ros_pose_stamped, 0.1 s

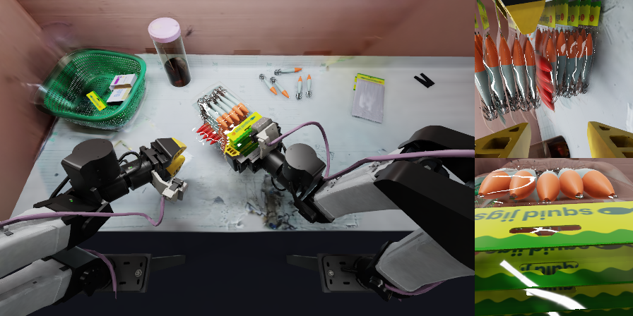R 317 -23 103, 74 65 -15, 66 -75 0, 94. L 267 134 108, 63 -68 -38, -27 27 -92, 42. Camera 51 -5 554, 42 0 -91, 0 -100 0
right_pose: {position: {x: 0.3170, y: -0.0232, z: 0.1034}, orientation: {x: -0.709, y: -0.267, z: -0.611, w: 0.230}}
right_gripper: {position: 0.0944}
left_pose: {position: {x: 0.2671, y: 0.1342, z: 0.1081}, orientation: {x: -0.306, y: 0.772, z: -0.520, w: 0.199}}
left_gripper: {position: 0.0415}

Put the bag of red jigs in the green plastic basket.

right_pose: {position: {x: 0.3201, y: -0.0176, z: 0.1023}, orientation: {x: -0.710, y: -0.270, z: -0.608, w: 0.230}}
left_pose: {position: {x: 0.2669, y: 0.1340, z: 0.1081}, orientation: {x: -0.306, y: 0.773, z: -0.520, w: 0.198}}
left_gripper: {position: 0.0413}
